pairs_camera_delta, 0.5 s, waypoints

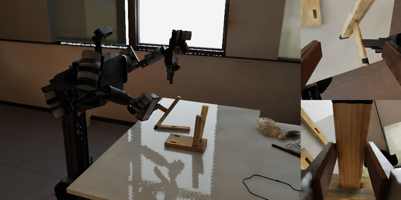R 37 34 1782, 42 -4 91, 45 -86 -24, 25. L 112 -116 1840, -9 97 -24, -29 -26 -92, 56. Camera 910, 0 -94 -34

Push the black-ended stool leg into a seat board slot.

R: position x=+23 y=-7 z=+5 rotation rx=-23.7 ry=-1.4 rz=-51.6 grip=-25 | L: position x=+0 y=+0 z=+0 grip=-1
